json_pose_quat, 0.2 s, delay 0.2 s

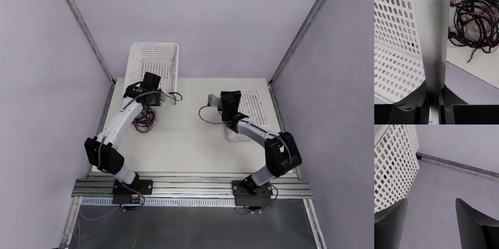R 438 -232 213, 92 -21 -33, 33 -3 94, 60. L 384 229 265, 60 0 -80, -80 1 -60, 8. Camera -174 28 972, 50 0 -87, 1 -100 0
{"right": {"position": [0.438, -0.232, 0.213], "rotation": [0.461, 0.626, 0.524, 0.349], "gripper": 0.060}, "left": {"position": [0.384, 0.229, 0.265], "rotation": [0.225, -0.669, 0.673, -0.220], "gripper": 0.008}}

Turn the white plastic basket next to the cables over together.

{"right": {"position": [0.448, -0.216, 0.246], "rotation": [0.393, 0.480, 0.613, 0.488], "gripper": 0.061}, "left": {"position": [0.380, 0.217, 0.265], "rotation": [0.225, -0.668, 0.674, -0.219], "gripper": 0.000}}
